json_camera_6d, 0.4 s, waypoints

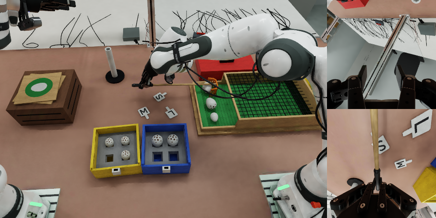R -113 -119 1063, -49 54 68, 5 80 -60, 17. L -355 -391 791, 65 -22 73, -76 -9 64, 50. Camera 869, 0 -60 -80
{"right": {"position": [-0.113, -0.119, 1.063], "rotation": [0.868, 0.258, 0.424, 0.052, 0.802, -0.595], "gripper": 0.017}, "left": {"position": [-0.355, -0.391, 0.791], "rotation": [0.080, 0.970, 0.228, -0.760, -0.089, 0.644], "gripper": 0.050}}

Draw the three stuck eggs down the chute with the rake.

{"right": {"position": [-0.116, -0.124, 1.062], "rotation": [0.861, 0.271, 0.430, 0.048, 0.799, -0.599], "gripper": 0.000}, "left": {"position": [-0.356, -0.391, 0.791], "rotation": [0.079, 0.970, 0.228, -0.760, -0.089, 0.644], "gripper": 0.050}}
